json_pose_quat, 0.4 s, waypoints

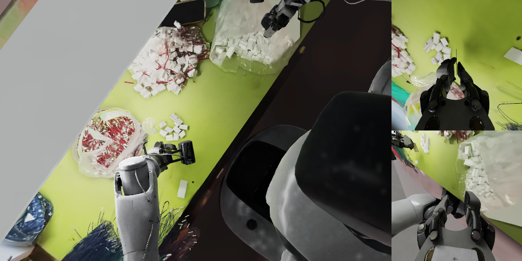R 318 -341 151, 15 63 -76, 28 -77 -58, 35. L 380 134 49, -7 -42 -91, -66 70 -27, 1. Camera 296 98 1210, 4 -6 -100, -84 -54 0
{"right": {"position": [0.318, -0.341, 0.151], "rotation": [0.323, -0.933, -0.109, -0.116], "gripper": 0.035}, "left": {"position": [0.380, 0.134, 0.049], "rotation": [0.107, 0.339, -0.915, 0.188], "gripper": 0.001}}

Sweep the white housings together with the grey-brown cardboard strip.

{"right": {"position": [0.317, -0.341, 0.150], "rotation": [0.324, -0.933, -0.108, -0.117], "gripper": 0.036}, "left": {"position": [0.367, 0.151, 0.050], "rotation": [0.126, 0.465, -0.867, 0.130], "gripper": 0.000}}
